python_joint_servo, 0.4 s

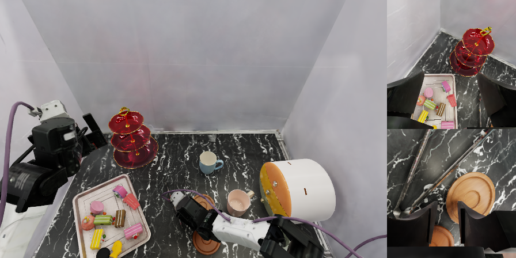R joints 55 97 50 -7 18 -7, 263 -35 24, 57 28 -77, 72 -61 32, 36. L joints -14 75 104 -52 -37 -23, 334 309 420, 86 40 -31, 46 -88 13, 94. Camera -52 -33 857, 70 0 -71, 0 -100 0
right.servo_j([0.964, 1.689, 0.876, -0.126, 0.308, -0.127])
right.gripper.move(0.036)
left.servo_j([-0.245, 1.308, 1.815, -0.912, -0.645, -0.397])
left.gripper.move(0.094)

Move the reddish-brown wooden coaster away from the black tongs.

right.servo_j([0.965, 1.707, 0.874, -0.118, 0.308, -0.125])
right.gripper.move(0.037)
